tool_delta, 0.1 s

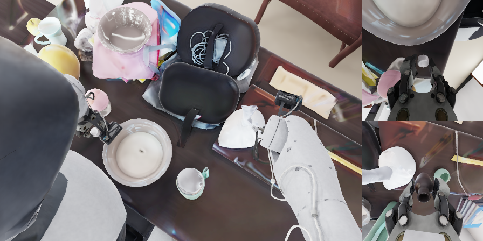R 297 831 228, 25 93 28, 91 -13 -39, 49. L -294 912 266, 6 99 -10, -57 -5 -82, 28. Camera 1007, 0 95 32, 100 0 0

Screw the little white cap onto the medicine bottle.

R473497486500502492458 L526489487499505491472
